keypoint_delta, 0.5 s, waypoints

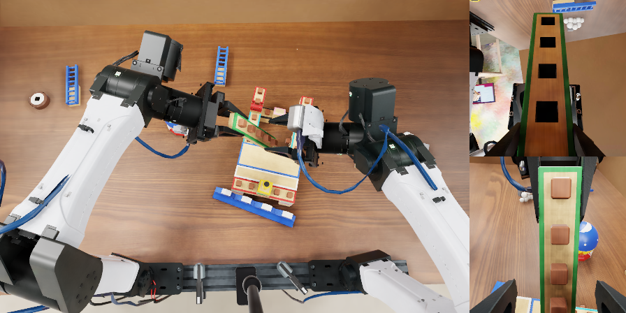R 75 534 212, -90 39 18, 14 -13 98, 56. L 14 508 223, 90 44 -9, 16 -12 98, 31. Camera 780, 0 95 30, 100 0 0

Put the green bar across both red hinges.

R478515508501502507502506498 L500500500495504470505497530
